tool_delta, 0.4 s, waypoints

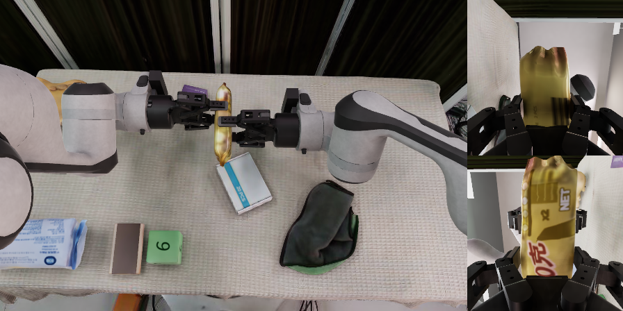R -11 674 323, -100 1 1, 1 100 -1, 66. L -19 676 364, 100 -1 -1, -1 -100 0, 50. Camera 843, 1 93 36, 100 -1 0

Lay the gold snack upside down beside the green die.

R500501494500500499519 L494504446513500496460
